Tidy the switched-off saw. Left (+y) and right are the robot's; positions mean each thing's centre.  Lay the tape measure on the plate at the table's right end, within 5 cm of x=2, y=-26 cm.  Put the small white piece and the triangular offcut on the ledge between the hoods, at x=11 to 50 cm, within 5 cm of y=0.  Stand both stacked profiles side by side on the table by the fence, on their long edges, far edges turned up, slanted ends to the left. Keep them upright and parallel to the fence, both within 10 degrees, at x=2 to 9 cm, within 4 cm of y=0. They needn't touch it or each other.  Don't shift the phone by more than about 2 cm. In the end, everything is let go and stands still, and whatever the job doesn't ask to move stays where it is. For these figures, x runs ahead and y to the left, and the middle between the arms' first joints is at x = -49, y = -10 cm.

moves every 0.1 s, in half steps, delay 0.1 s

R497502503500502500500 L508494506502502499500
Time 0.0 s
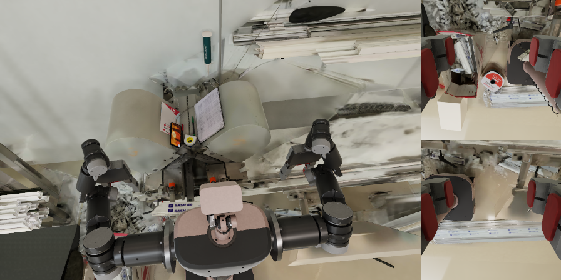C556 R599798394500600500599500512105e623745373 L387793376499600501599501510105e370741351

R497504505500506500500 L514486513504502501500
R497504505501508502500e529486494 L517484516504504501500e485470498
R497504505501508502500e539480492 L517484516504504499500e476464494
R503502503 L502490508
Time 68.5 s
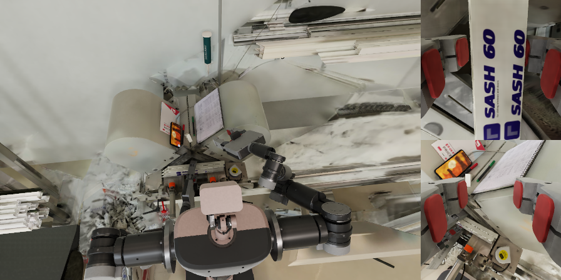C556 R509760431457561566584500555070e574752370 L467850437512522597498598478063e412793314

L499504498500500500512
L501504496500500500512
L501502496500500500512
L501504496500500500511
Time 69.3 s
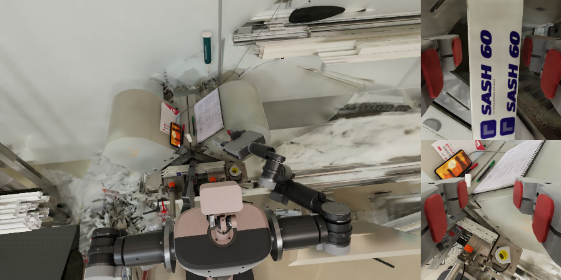C556 R509760431457561566584500555070e574752370 L467850434511521597499598479090e413794312

L502502470
L502502470
L503502472
L503502472
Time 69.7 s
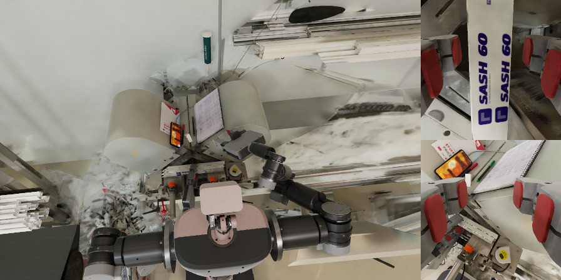C556 R509760431457561566584500555070e574752370 L468850428511521597499598479090e412795307

L503502472
L502496475496500499500
L502490475491502498500
L501488479491502498500e489506445
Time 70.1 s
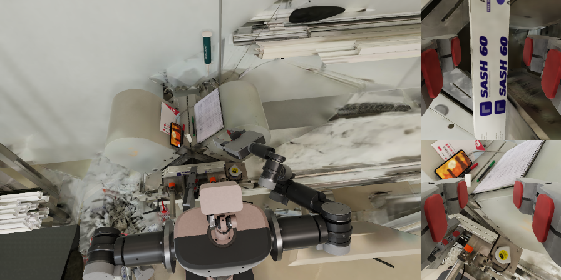C556 R509760431457561566584500555070e574752370 L468849423512523597499597477090e410796300

L498480486484500496500e496502431
L493476489476500496500
L493470489471502493493
L494480493480500495500
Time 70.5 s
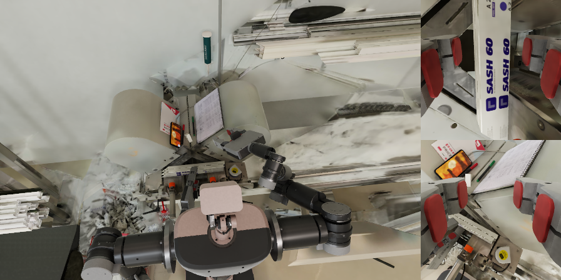C556 R509760431457561566584500555070e574752370 L469845420514537592499593463084e410797287

L492474494478500494505
L492468492467502494500
L494466487460502490500
L499462488460504488492
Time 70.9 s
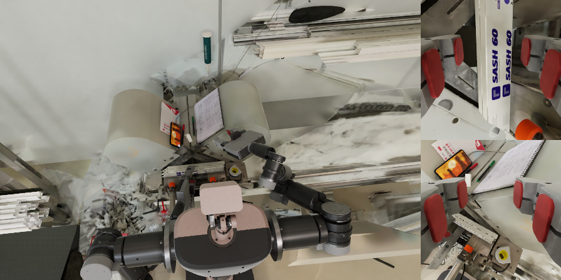C556 R509760431457561566584500555070e574752370 L465840418515554583501583445085e419795283

L490460494464502489491
L484462496467502494494
L479464497465500495492e514474637
L472474497466500497492e493468635
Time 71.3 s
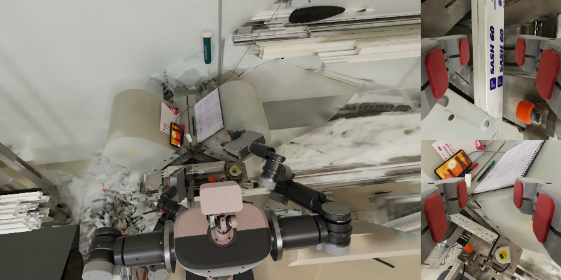C556 R509760431457561566584500555070e574752370 L462833415520575563504564423068e428792303

L472468503473502499494
L473476499477500498496
L477480500479500497493e474462580
L477484498479502499500e459462577
